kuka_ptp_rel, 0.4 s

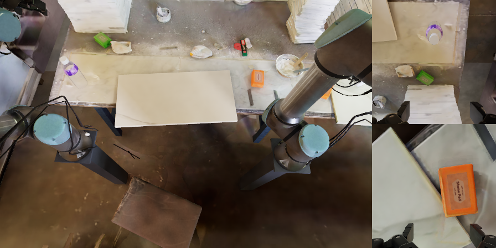R joints 41 -87 130 -144 -95 -13, 383 -773 88, 6 -21 -98, 60 79 -13, 83. L joints 72 -127 112 -103 -81 -16, 372 561 424, 48 0 -88, 0 100 0, 88. Camera -311 -25 1015, 41 1 -91, 4 -100 1

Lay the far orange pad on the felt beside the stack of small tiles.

R: PTP_REL {A1 0.22, A2 -0.10, A3 0.24, A4 0.03, A5 -0.19, A6 -0.10}
R: GRIP(84.0)
